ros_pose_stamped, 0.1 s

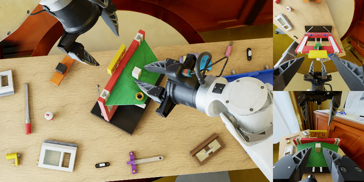R 370 -40 303, 50 71 -50, 81 -58 -1, 35. L 432 40 352, -29 -41 -86, 81 -58 1, 80. Camera 110 14 1064, 29 -4 -96, -12 -99 0
right_pose: {position: {x: 0.3704, y: -0.0397, z: 0.3028}, orientation: {x: -0.771, y: -0.394, z: -0.444, w: 0.231}}
right_gripper: {position: 0.0346}
left_pose: {position: {x: 0.4321, y: 0.0404, z: 0.3521}, orientation: {x: 0.859, y: 0.439, z: -0.232, w: 0.122}}
left_gripper: {position: 0.0796}

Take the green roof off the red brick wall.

right_pose: {position: {x: 0.3759, y: -0.0343, z: 0.3020}, orientation: {x: -0.770, y: -0.393, z: -0.448, w: 0.229}}
right_gripper: {position: 0.0339}
left_pose: {position: {x: 0.4320, y: 0.0406, z: 0.3520}, orientation: {x: 0.859, y: 0.439, z: -0.232, w: 0.122}}
